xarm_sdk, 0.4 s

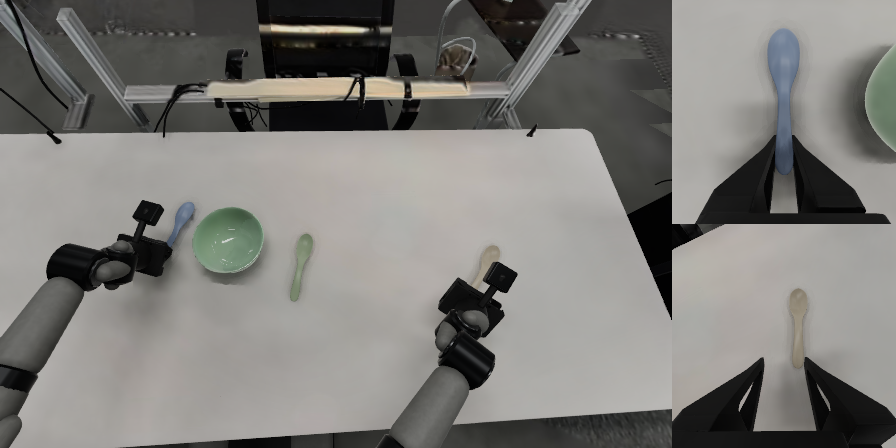R 453 -515 63, 60 -35 -72, -56 -83 -6, 50. L 564 149 22, 39 -12 -91, -29 -96 0, 18. Base. Camera 309 -204 772, 39 -5 -92, -3 -100 4
right.set_servo_cartesian([452.6, -515.4, 63.1, -175.4, -43.8, -37.1])
right.set_gripper_position(469)
left.set_servo_cartesian([563.7, 148.9, 21.5, 179.8, -24.2, -16.9])
left.set_gripper_position(174)
base.move(0.0, 0.0, 0.0)

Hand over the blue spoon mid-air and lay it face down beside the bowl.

right.set_servo_cartesian([454.4, -529.3, 53.2, -177.8, -44.3, -36.9])
right.set_gripper_position(474)
left.set_servo_cartesian([563.5, 148.3, 16.5, 180.0, -24.2, -17.1])
left.set_gripper_position(379)
